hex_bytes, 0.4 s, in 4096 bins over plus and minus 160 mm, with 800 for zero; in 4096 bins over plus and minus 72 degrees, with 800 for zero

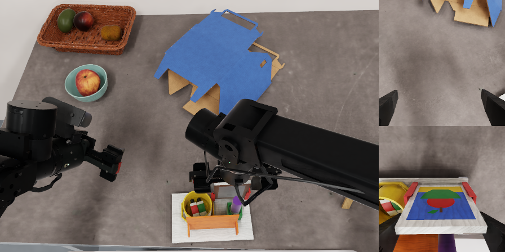R 57 604 197, 0 100 -1, 100 0 3, 78. L -204 518 263, 29 77 57, 89 0 -45, 87. Camera 710, -5 87 50, 100 5 0

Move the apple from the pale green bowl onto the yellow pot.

8018007997F780180104382879F84A80F7EF7CC000
